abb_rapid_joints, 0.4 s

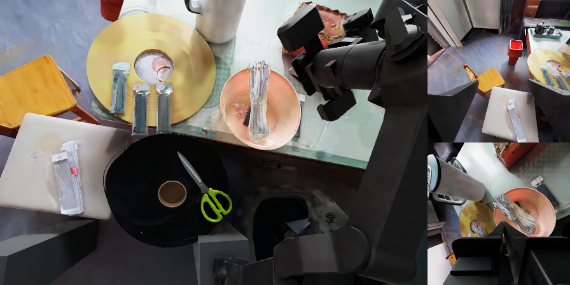R joints -18 115 131 -79 -14 33, 446 -406 267, 49 9 -87, -63 -65 -42, 0. L joints 1 69 74 -44 -1 1, 351 314 287, 78 2 -63, 1 -100 -2, 86. Camera 230 -192 602, 20 -14 -97, -3 -99 14
T_ROB_R: MoveAbsJ [-18.0,114.7,130.9,-79.4,-13.8,33.1], vmax, fine, tool0;
T_ROB_R: g_MoveTo 0.0;
T_ROB_L: MoveAbsJ [1.2,69.0,73.8,-43.9,-0.6,1.3], vmax, fine, tool0;
T_ROB_L: g_MoveTo 86.0;

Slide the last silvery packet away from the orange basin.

T_ROB_R: MoveAbsJ [-26.0,124.3,131.8,-78.4,-17.1,32.5], vmax, fine, tool0;
